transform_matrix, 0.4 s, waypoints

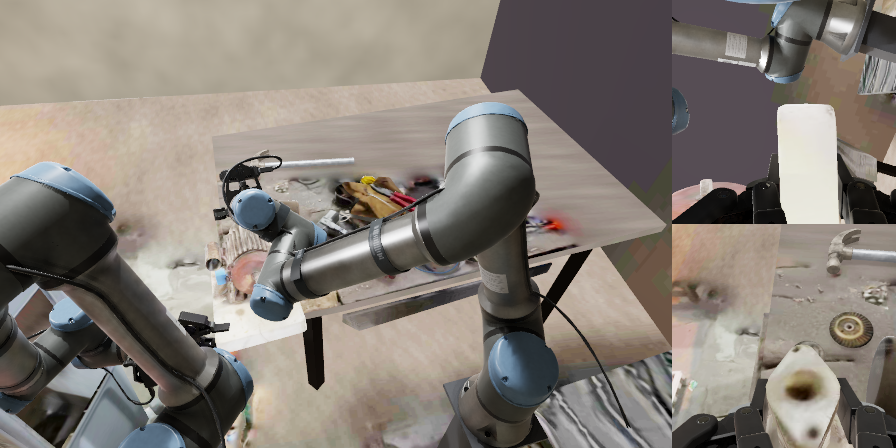R 553 128 198, 74 11 -66, 8 -99 -7, 45. L 269 205 103, -15 -99 6, -30 -1 -95, 33. Camera -256 90 953, 67 -17 -72, -25 -97 0
right matrix: 0.668 0.081 0.739 0.553 0.002 -0.994 0.108 0.128 0.744 -0.071 -0.665 0.198; gripper: 0.045
left matrix: -0.942 -0.302 -0.148 0.269 0.158 -0.009 -0.987 0.205 0.297 -0.953 0.056 0.103; gripper: 0.033

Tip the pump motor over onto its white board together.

right matrix: 0.608 0.082 0.789 0.539 -0.008 -0.994 0.109 0.127 0.794 -0.073 -0.604 0.202; gripper: 0.005
left matrix: -0.962 -0.231 -0.149 0.263 0.156 -0.010 -0.988 0.205 0.226 -0.973 0.046 0.086; gripper: 0.000
